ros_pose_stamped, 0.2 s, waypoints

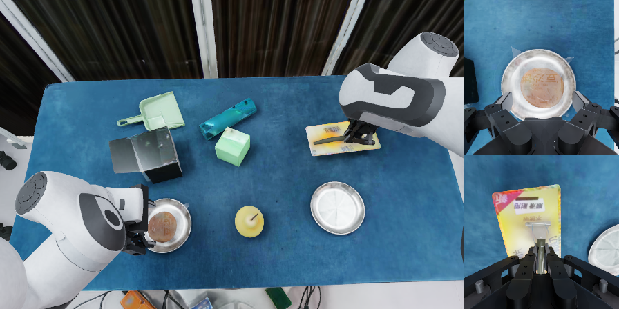R 545 -307 73, -6 17 -98, -100 -5 5, 7. L 320 193 63, 2 -33 -94, -100 -9 1, 85. Camera 175 -14 851, 38 2 -92, 0 -100 -2
right_pose: {position: {x: 0.5452, y: -0.3071, z: 0.0735}, orientation: {x: -0.719, y: 0.689, z: 0.081, w: 0.040}}
right_gripper: {position: 0.0073}
left_pose: {position: {x: 0.3198, y: 0.1927, z: 0.0628}, orientation: {x: 0.728, y: -0.664, z: 0.122, w: 0.116}}
left_gripper: {position: 0.0849}

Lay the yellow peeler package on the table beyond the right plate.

right_pose: {position: {x: 0.5462, y: -0.3021, z: 0.0624}, orientation: {x: -0.722, y: 0.686, z: 0.081, w: 0.042}}
right_gripper: {position: 0.0000}
left_pose: {position: {x: 0.3216, y: 0.1939, z: 0.0644}, orientation: {x: 0.728, y: -0.664, z: 0.124, w: 0.116}}
